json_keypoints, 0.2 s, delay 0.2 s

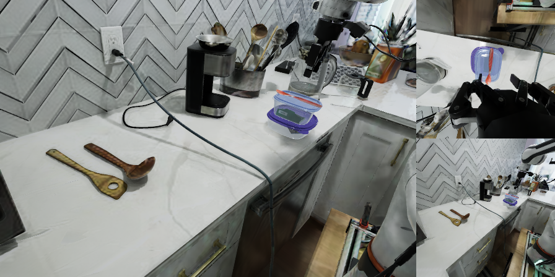R 354 -364 226, 10 1 -99, 0 100 1, 80. Camera 157 518 471, 46 -71 -53, -81 -58 7
{"arm": {"points": [342.2, -365.4, 345.0, 354.5, -413.8, 224.9, 354.1, -313.5, 226.3]}}

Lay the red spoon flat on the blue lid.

{"arm": {"points": [337.6, -362.0, 351.4, 343.5, -411.6, 231.4, 345.4, -311.8, 231.8]}}
